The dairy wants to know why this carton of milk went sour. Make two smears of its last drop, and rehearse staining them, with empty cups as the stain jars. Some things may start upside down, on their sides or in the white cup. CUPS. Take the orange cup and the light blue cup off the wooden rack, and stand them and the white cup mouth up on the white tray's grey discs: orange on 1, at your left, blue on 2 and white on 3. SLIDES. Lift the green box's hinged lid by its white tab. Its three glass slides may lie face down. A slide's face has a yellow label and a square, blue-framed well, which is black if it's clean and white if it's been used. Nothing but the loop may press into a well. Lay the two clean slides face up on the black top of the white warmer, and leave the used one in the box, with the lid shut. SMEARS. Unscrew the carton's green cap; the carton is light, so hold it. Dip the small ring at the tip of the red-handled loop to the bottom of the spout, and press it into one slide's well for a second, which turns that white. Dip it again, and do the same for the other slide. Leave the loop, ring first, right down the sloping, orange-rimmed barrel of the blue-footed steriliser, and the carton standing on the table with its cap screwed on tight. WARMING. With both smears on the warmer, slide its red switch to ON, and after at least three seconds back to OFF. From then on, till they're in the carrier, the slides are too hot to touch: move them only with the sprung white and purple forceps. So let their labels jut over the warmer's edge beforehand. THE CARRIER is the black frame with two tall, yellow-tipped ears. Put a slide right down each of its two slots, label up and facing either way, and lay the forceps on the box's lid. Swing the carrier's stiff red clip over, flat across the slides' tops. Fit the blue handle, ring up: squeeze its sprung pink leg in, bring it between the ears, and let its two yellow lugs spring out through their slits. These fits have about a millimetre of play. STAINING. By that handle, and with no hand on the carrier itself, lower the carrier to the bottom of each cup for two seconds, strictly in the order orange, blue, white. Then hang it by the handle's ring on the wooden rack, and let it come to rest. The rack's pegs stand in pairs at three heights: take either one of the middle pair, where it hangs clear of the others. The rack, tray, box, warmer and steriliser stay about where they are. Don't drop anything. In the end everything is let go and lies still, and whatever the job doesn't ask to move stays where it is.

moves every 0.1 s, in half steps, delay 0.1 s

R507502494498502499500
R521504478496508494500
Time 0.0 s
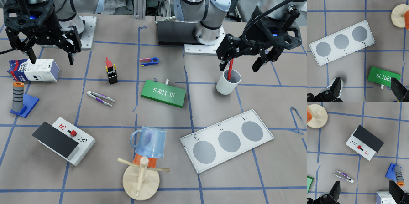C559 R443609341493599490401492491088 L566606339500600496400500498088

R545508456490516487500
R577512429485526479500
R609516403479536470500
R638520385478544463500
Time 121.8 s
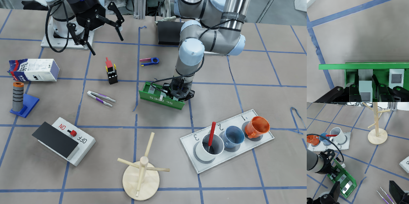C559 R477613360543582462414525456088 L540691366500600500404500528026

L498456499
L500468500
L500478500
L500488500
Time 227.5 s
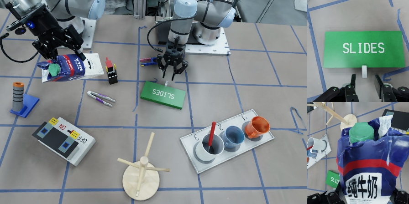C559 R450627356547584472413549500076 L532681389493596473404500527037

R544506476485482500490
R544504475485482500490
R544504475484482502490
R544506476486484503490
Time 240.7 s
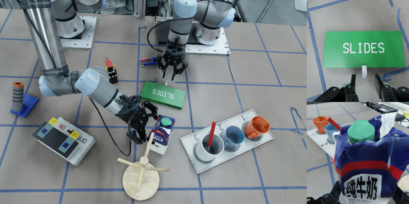C559 R520673318575559470463501407086 L532681389493596473404500527037

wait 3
L498498495501502498500
L495490481501510496500
L490478460500520494500
L485464434499532491500
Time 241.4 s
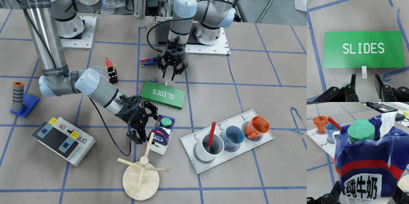C559 R520673318575559470463501407086 L532681388493596474404501529037

L481448411499544487500
L477432390498556484500
L475418374498566482500
L474406365497574480500
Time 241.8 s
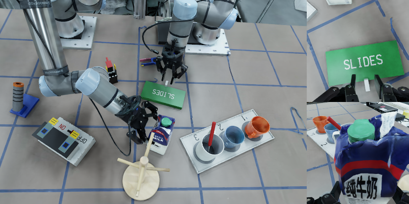C559 R520673318575559470463501407086 L530675379493596474411506544037

L473396360498578478500
L475388361498580478500
L478386366498580478500
L482386377499576480500
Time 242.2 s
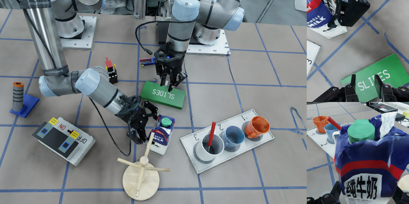C559 R520673318575559470463501407086 L526664362494597476430513570037

L486392389498570482500
L488402405500562485500
L491418425499552487500
L493438446500538489500
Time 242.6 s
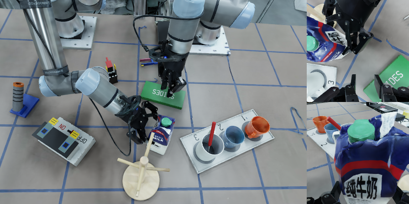C559 R520673318575559470463501407086 L524651349494597477455518587037

L496460466500524494500
L499476480500514496500
L500488489501508498500
L500494494
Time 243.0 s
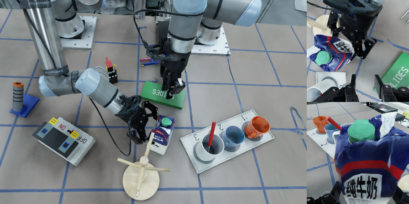C559 R520673318575559470463501407086 L524645344495597478467520592037

L501498496
hold
L500498494500502500500
L498496484501510496500
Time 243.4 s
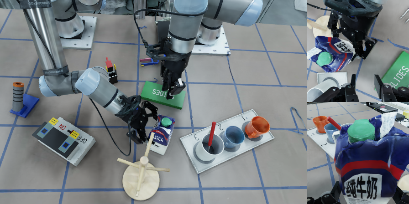C559 R520673318575559470463501407086 L524644343495597478468519593037

L497490469505522493500
L495486453509538488500
L493480435512552485500
L493476424516566482500
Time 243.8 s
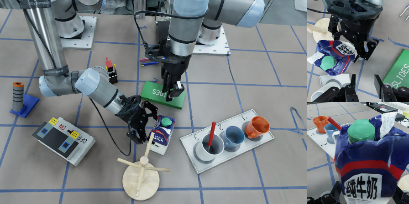C559 R520673318575559470463501407086 L523643340495598480476518595037

L493474415519574484500
L493474413521580485500
L494474416520580487500
L496478423521578489500
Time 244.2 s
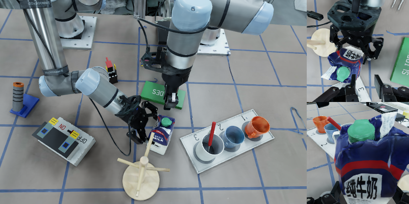C559 R520673318575559470463501407086 L522640330498599488507512599037

L497480432519572490500
L498484445516560493500
L499490459513546494500
L500494474508530497500
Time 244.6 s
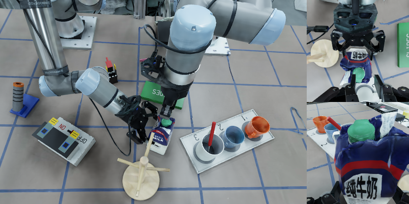C559 R520673318575559470463501407086 L522638322499600497536503593037

L501496486505516498500
L501498492503508499500
hold
hold
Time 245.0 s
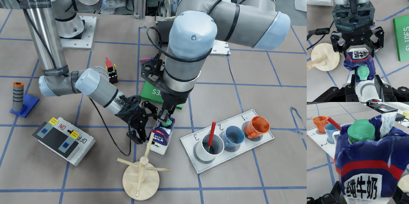C559 R520673318575559470463501407086 L522637319500600500545500589037

hold
hold
hold
hold
R499500497500500500460
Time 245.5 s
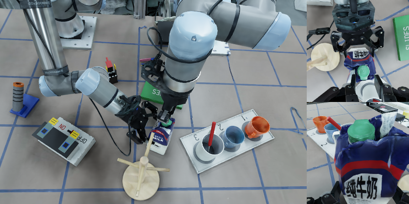C559 R520673318575559470463501407086 L522637319500600500546500589037

R500500496500500500460
R498500495500500500460
R498500495
R498500495500500500460
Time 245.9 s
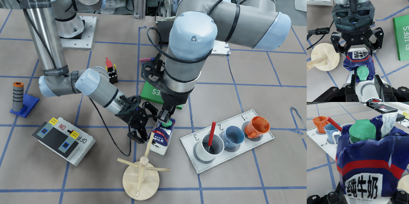C559 R520673318575559470463501407075 L522637319500600500546500589037

R497500497500500500460
R499502497500500500460
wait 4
L500508500
L501514498500502500500
L500520496
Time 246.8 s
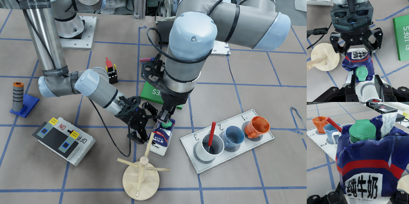C559 R520673317575559470463501407075 L522637319500600500545500589037

L500524494
L500526494500504500500
L500526494
L502524494
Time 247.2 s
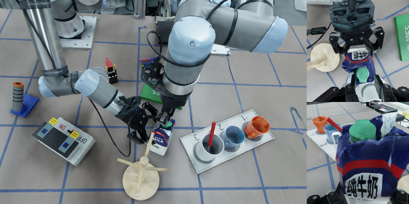C559 R520673317575559470463501407075 L522640319500600500546500589037

L502520494
L501518496
L501516498
L501516498
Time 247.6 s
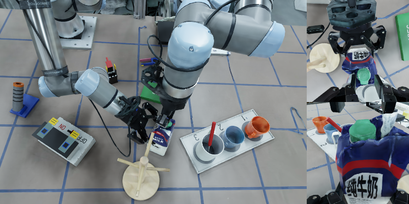C559 R520673317575559470463501407075 L522642318500600500547500588037

L501514498
L501514498
L501514498
L501512498
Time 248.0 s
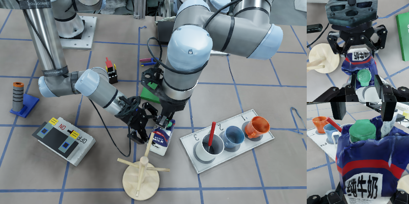C559 R520673317575559470463501407075 L522643318500600500547500588037

L500512500
L500512500
L500510500
L500510500
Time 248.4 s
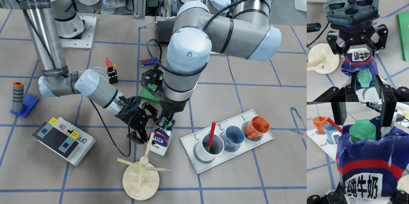C559 R520673317575559470463501407075 L522645318500600500547500588037

L500510500
L500510500
L501510498
L501510498
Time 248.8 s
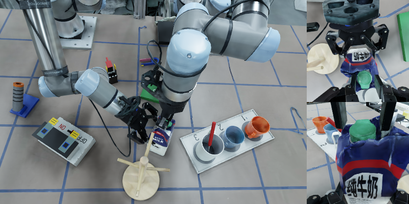C559 R520673317575559470463501407075 L522646318500600500547500588037

L501510498
L500510500
L500508500
L502508501
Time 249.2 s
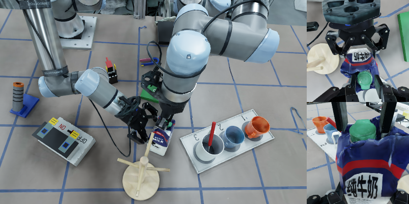C559 R520673317575559470463501407075 L522646318500600499547500588036

L502506501
L500506500
L500506500
L500504500
L500504500
L500504500
L500504500
L500504500
L500504500
L500504500
L500504500
L500504500502502501464
L500504500502502501464
L500504500502502501464
